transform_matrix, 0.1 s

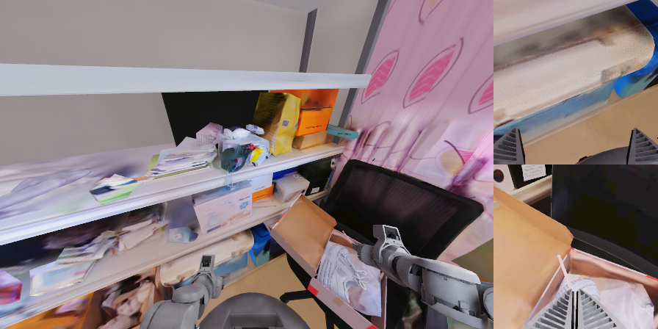R 369 -424 312, 65 -21 -73, -31 -95 0, 3. L 328 169 153, 53 0 -85, -1 -100 0, 119. Base. Camera 43 26 891, 86 0 -50, 0 -100 0
right matrix: 0.699 -0.307 0.646 0.369 -0.226 -0.952 -0.208 -0.424 0.679 0.000 -0.734 0.312; gripper: 0.003
left matrix: 0.849 -0.011 0.529 0.328 -0.012 -1.000 -0.002 0.169 0.529 -0.005 -0.849 0.153; gripper: 0.119
base: 0.000 0.000 0.000

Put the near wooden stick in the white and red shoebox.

right matrix: 0.669 -0.428 0.607 0.349 -0.312 -0.904 -0.293 -0.447 0.674 0.006 -0.739 0.293; gripper: 0.000
left matrix: 0.849 -0.011 0.528 0.328 -0.011 -1.000 -0.002 0.169 0.528 -0.004 -0.849 0.153
